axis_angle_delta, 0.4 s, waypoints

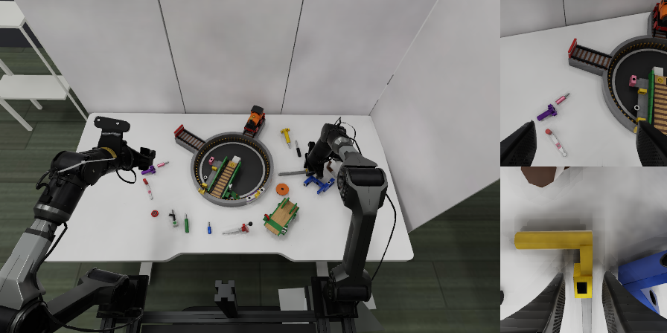R 425 -272 19, -2 15 -99, -99 -10 0, 27. L 304 245 302, 65 -15 -74, -20 -98 3, 72. Camera -106 -36 939, 51 -2 -86, 1 -100 3

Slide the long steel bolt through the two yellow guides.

right position: 0.0 0.2 -0.2; rotation: 0.02 -0.43 0.90 1.1; gripper: 2.6
left gripper: 7.3
